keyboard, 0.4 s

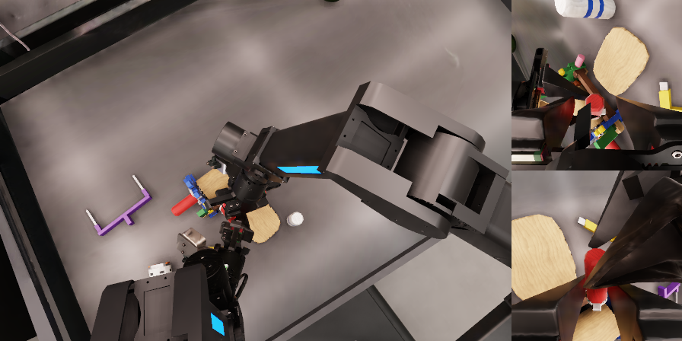R -52 691 42, -37 81 -46, -80 -53 -30, 23. L -40 682 15, 15 71 69, -23 70 -68, 53. Camera 767, -1 98 19, 100 1 0

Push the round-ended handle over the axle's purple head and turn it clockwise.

R> x23 L> a4 r12 s15
